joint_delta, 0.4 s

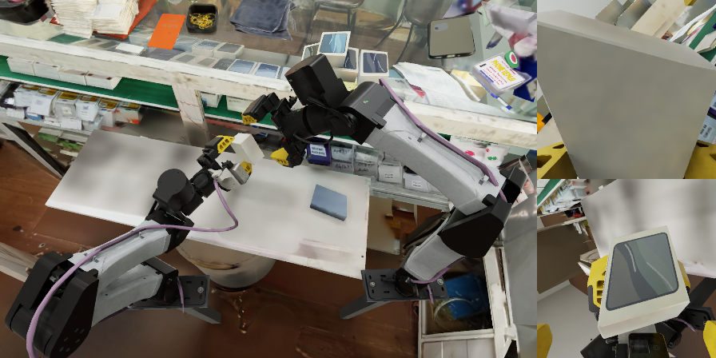R joints 48 94 102 -53 -16 85, 254 48 334, 24 70 -67, -39 -56 -73, 93. L joints -29 60 16 49 15 46, 275 107 259, 71 -69 9, -43 -53 -73, 62. Camera -141 41 849, 50 0 -87, -3 -100 -1

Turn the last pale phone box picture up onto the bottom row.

R513527471563515516501 L499501506514499497483
